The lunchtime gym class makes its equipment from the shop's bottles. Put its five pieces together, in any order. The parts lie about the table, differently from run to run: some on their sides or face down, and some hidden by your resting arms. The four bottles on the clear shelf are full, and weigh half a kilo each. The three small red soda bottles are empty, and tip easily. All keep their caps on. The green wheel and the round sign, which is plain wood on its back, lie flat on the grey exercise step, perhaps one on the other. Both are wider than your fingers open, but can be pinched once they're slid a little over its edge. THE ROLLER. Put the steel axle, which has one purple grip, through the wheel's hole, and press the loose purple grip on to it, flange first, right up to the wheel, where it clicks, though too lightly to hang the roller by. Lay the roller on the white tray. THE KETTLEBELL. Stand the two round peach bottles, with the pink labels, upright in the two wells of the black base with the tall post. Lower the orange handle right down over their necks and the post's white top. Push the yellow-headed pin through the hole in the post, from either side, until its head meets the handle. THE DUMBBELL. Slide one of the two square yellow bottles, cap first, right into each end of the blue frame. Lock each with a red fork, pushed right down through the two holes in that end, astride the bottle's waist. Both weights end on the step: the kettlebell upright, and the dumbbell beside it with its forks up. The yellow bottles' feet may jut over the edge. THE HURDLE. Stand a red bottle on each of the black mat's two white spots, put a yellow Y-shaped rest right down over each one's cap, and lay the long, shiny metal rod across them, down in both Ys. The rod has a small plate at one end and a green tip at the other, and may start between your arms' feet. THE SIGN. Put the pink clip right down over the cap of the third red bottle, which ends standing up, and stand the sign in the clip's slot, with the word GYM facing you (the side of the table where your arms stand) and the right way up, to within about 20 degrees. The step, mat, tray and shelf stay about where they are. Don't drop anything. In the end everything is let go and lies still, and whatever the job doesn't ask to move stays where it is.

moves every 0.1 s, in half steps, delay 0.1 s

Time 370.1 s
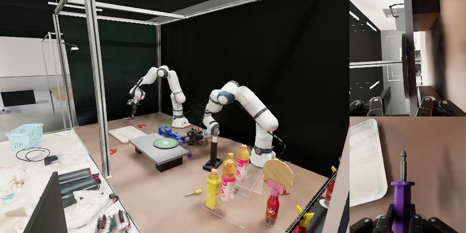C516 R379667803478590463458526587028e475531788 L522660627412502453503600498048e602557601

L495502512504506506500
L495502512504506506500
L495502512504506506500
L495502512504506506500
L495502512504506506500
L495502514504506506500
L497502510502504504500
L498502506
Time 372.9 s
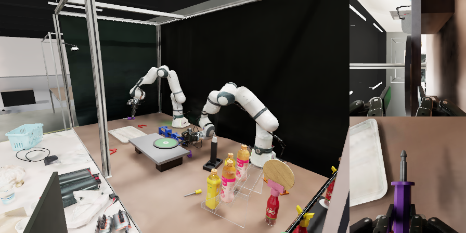C516 R379667802478590463458526587028e475531788 L510659623411497455496600501048e601559599

L475510487500500492500
L477508489500500492500
L477510489500500492500
L477510489499500490500
L481510491497500490500
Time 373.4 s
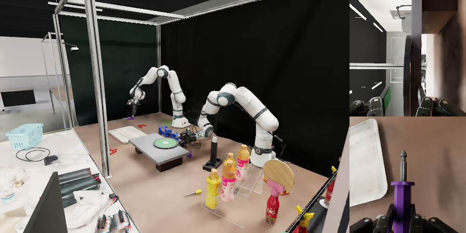C516 R379667802478590463458526587028e475531788 L507659621411497455496600501048e600559598

L486508493497500490500
L490508495498500492500
L492508496498502492500
L492508498498502492500
L494508496497500490500
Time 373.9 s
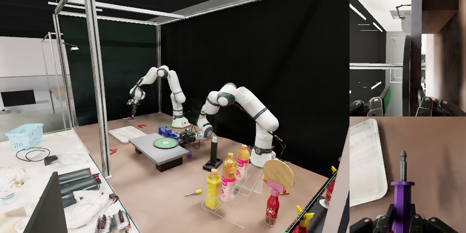C516 R379667802478590463458526587028e475531788 L506659621411497455496600502048e600560597

L494508496497500490500
L494506496497500490500
L494506496497500490500
L494506496497500490500
L494506496498500492500
L494506494498500492500
L494504494498500492500
L494502496498500492500
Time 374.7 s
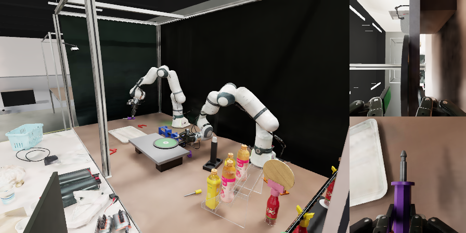C516 R379667802478590463458526587028e475531788 L506660621411498455497600501048e600560597

L496502498498500494500
L496500500498500494500
hold
hold
hold
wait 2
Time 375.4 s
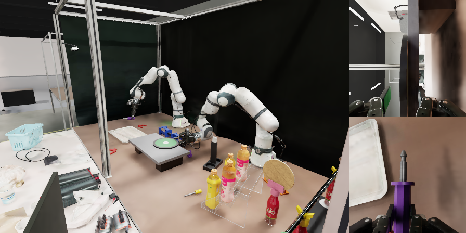C516 R379667802478590463458526587028e475531788 L505660621411498455498600500048e599560597

L498500498500500496460
L500498498500500498460
L502490500500500500460
L502484502500500500467
L502472502500502500482
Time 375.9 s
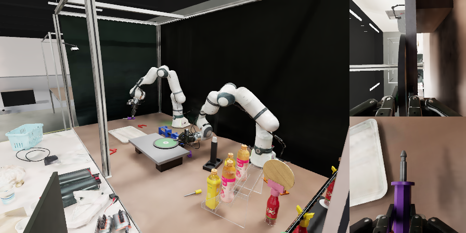C516 R379667802478590463458526587028e475531788 L505661620411500455500600500015e599559596

L502464500500500500489
L502442498500500500489
L504420498500500502489
L506404496
L512398493
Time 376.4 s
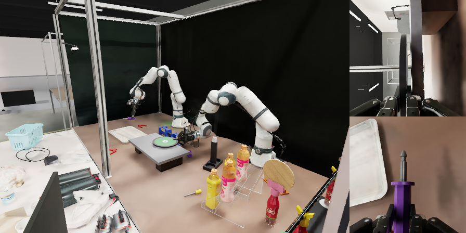C516 R379667802478590463458526587028e475531788 L503657622411501455500600501011e600557595

L519418489
L527442484
L529464482
L529476482
L527480482
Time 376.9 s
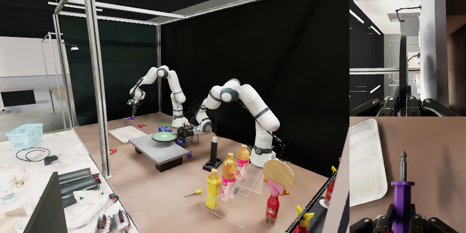C516 R379667802478590463458526587028e475531788 L502648623410500457500600501011e604552593

L523478483
L523476483
L521476483
L521476483
L521476483
L521476483
L521476485
L519476487
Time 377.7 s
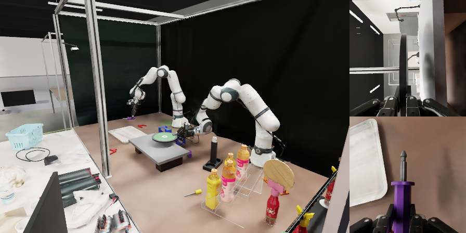C516 R379667802478590463458526587028e475531788 L503648622410500456500600500011e604551593

L516478493
L514482495
L512488497
L510490497
L508490498
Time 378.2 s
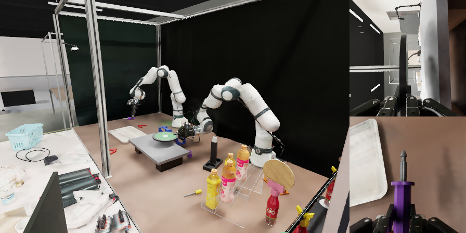C516 R379667802478590463458526587028e475531788 L504647621410500455500600500011e606550593

L508490498
L508490498
L508490498
L506492500
L504494502
L504496502
hold
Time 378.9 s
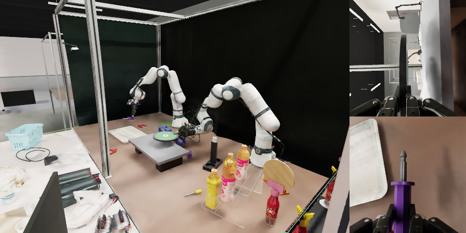C516 R379667802478590463458526587028e475530788 L505645620411500455500600500011e607548593

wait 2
R520476469500492498490 L500454506502502500490
R542452437498486496490 L500408508502504502490
R557446416496480494490 L499382512
R567446408494478492490 L500374508498506500490
R571452412491478491490 L500382504496506498490
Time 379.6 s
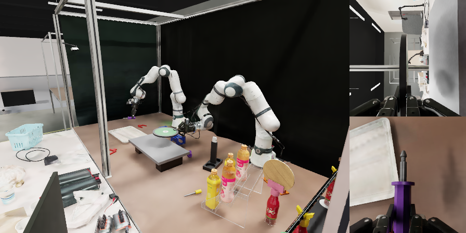C516 R382663795481590461452527584028e480528789 L504635622410500456499600502011e612543592

R556468440494484492490 L502422498496506498490
R555474443495484490490 L500430498496506496490
R554478441495480490490 L498432500496506496490
R560478428493476488490 L494420504496506496490
R545482443495482490490 L494434502
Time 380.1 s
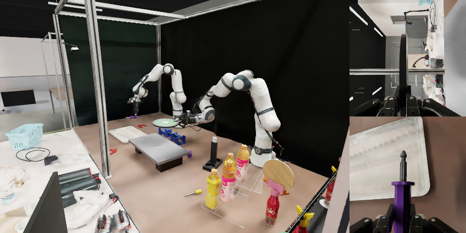C516 R392658781489588454443532576028e490524792 L505618624409500459499600502011e625533590

R547480445495480490490 L494424502498504500490
R549478443493476490490 L494420504498506500490
R556476434491472489490 L494410506498508498490
R543482451495478490490 L494428502496506498490
R541482453494476492490 L494420502496506500490
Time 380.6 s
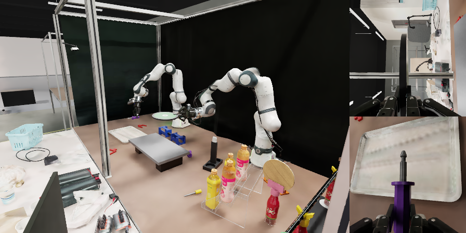C516 R400654769500585448435539565028e493523793 L504604626407500463499600502011e635528589

R543484455494474492490 L494416506496506500490
R549482449490468493490 L491410509496508498490
R536486464494476494490 L490428507496506498490
R532484464494474494490 L487420511498508500490
R532482462492472494490 L483416517498508500490
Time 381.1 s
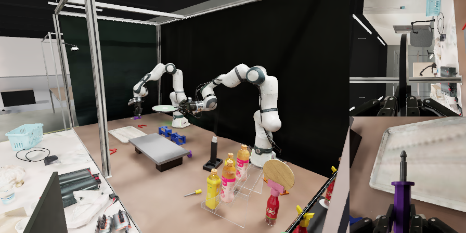C516 R407652759510581443428546552028e494523792 L505591628405499468499600502011e646524588

R535480456488468493490 L479406523498508500490
R522484469492476494490 L477424517498506500490
R518486469492476494490 L474422528498506500490
R520488465490474495490 L468424538498506500490
R523488456488470493490 L463420550498508500490
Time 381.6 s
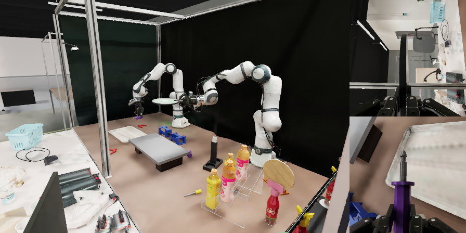C516 R414649751521576439422551537028e494523792 L505578632404498473498600502011e653522588

R512494467492478494490 L464436540
R510498467490478495490 L463452554
R512500463488476493490 L460466569498504498490
R515500457483472491490 L453476587498506498490
R506504468490478493490 L452488571
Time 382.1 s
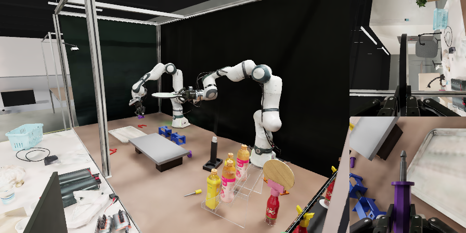C516 R420646744531570436419555520028e493523790 L504568641403497478497600501011e653522589

R504506468488478493490 L442506572
R508504463486478493490 L436520574500500498490
R515500457482474493490 L431528586
R506502470488480493490 L436524570
R510502463486478493490 L439546554500500498490
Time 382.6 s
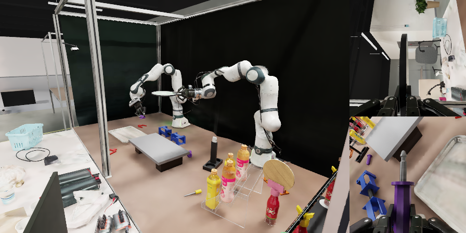C516 R424644737542562434418557503028e488525787 L502568655402498481498600501011e646524590

R515498457479474491490 L442566538
R514498459479476491490 L448562527
R519500453475472491490 L451560523498502504490
R523500447471470492490 L453556521500502506490
R528496438467466490490 L457536517502502508490
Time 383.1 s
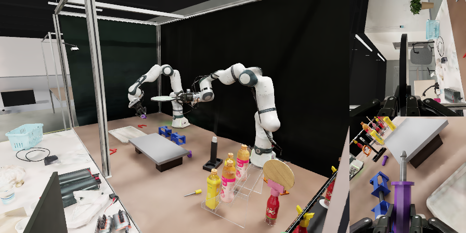C516 R430641729553552433420558482028e484527783 L500580660402502481502600500011e637527592

R532496436463466490490 L459520513502500508490
R532496434461466488490 L463504512503500510490
R532496434461468488490 L465496510503502510490
R532496434459470488490 L465494512503502510490
R532494434457470489490 L465494510503502510490
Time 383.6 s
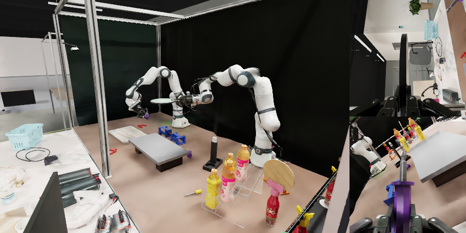C516 R439638715568534435429552453028e476532776 L499584661402502482502600500011e634528592

R536490432455472487490 L465496510502500508490
R536490430455474487490 L465496510502500508490
R521496451469482488490 L464496508502500508490
R521496451469484488490 L464496508502500508490
R525490446467484486490 L464496508502500508490
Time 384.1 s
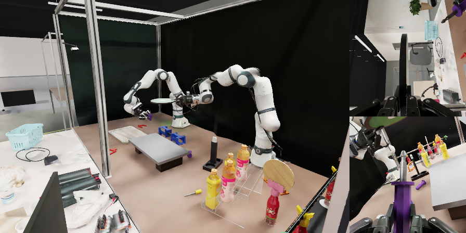C516 R448635701578515440439539431028e469538770 L499584661402501482502600500011e634529592

R521490455471486488490 L464496508502500508490
R527492446469486486490 L464496508502500508490
R530490440467486486490 L467502510502500506490
R530490440469486486490 L472510508
R534492436469486486490 L480514507
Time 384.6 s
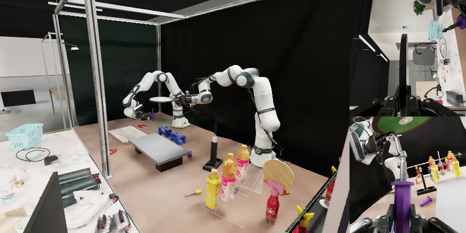C516 R455631690583500444446526420028e465543765 L497582661402498482498600500011e632529592

R536490432469488486490 L488512505
R540490427469488486490 L494506504
R527496448479490489490 L496504502
R529496446481490489490 L496504502
R531492442479492489490 L496504500
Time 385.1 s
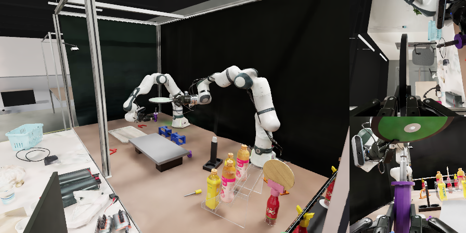C516 R463628678586488450452513413028e463548760 L495583662402499481498600501011e630530592

R536488432477492487490 L496504500
R527494448481492489490 L496504500
R531496446483492489490 L496504500
R530494440481494487490 L496504500
R525494446483494487490 L498504502
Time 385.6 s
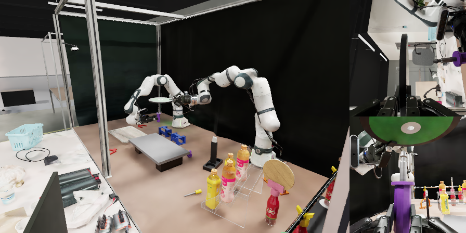C516 R471625666587480455454504411028e463551755 L495583662402498482498600501011e630530593

R525496448485494489490 L498504502
R521498453485494489490 L498504502
R512502465489496491490
R503506480494496492490 L498514500
R493508490496498492490 L500524500
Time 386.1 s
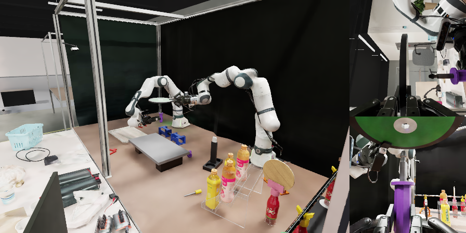C516 R477622658587474458456498410028e463554751 L495583662402498482498600501011e629531593

R490508497498498494490 L500532500
R490508499498498494490 L500536500
R490508499498498494490 L502532500
R490508499498498492490 L504522500
R490508499500498492490 L504518498
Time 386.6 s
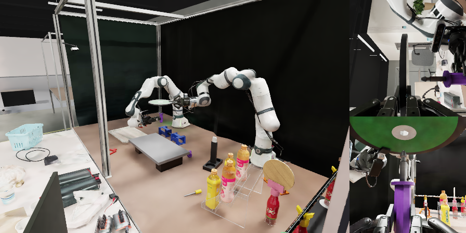C516 R477622657587474458456497410028e463554750 L494588662402499482498600501011e627532593

R490508499500498492490 L504516498
R490508499500498492490 L506514496
R490508499500498492490 L506516496
R490508499500498492490e476524503 L506516496
R492508500500498492490e478522503 L506512496
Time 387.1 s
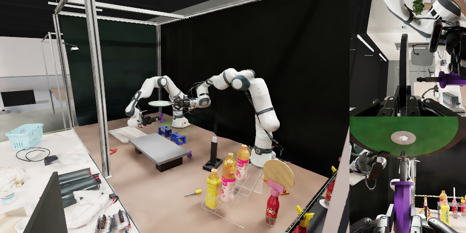C516 R477623657587473458456497410028e462555750 L494591662402499482498600501011e626533594

R492504500500498494490 L508510496
R494502502 L508506496
R496500502 L508504496
R498498504 L508502496
R498498504 L508502496
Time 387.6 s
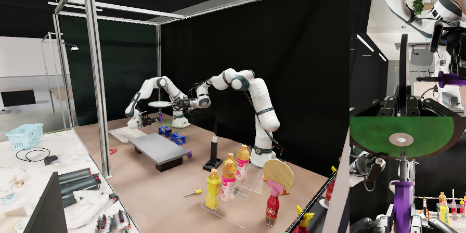C516 R476624656586471458456498410028e461557750 L494592662402499482498600501011e625534594

R498500504 L508502496
R498500504 L508502496
R498500504 L506500496
R498500504 L504498498
R498500504 L504496498
R498500504 L504494498
R498502506 L502494498
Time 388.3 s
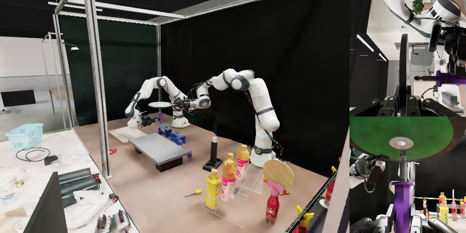C516 R476623656586471458456498410028e461557750 L494593662402499482498600501011e625534594

R498502506 L502494498
R500502506 L502494498
R502502504 L502494498
R504502504 L502494498
R504502504 L502494498
R502502506 L502494498
R502502506 L502494498
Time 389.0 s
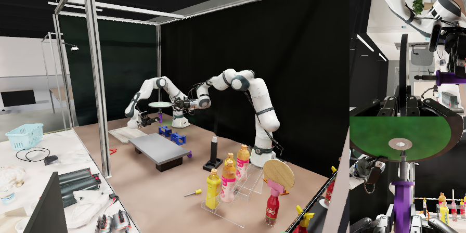C516 R475623656586470458456498410028e460557751 L494593662402499482498600501011e625534594

R502500504 L502494498
R502500504 L502496498
R502500504 L502496498
hold
hold
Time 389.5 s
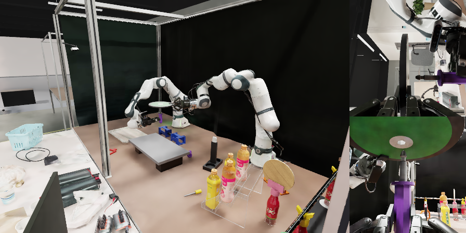C516 R476623657586471459457498410028e460557751 L494592662402498482498600501011e625533594

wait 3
L500502498
L496502496500500498490
L494504494500500496490
L490504495
L488504497498500494490
L488506497498500492490
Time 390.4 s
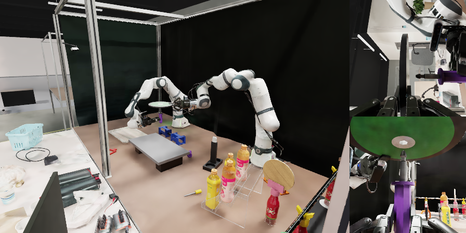C516 R476623657586471459457499410028e460557751 L494592661402498481498600501011e625533594

L488504499498502492490
L488504501498502492490
L490502503498500492490
L492502502498500494490
L492504504498500494490
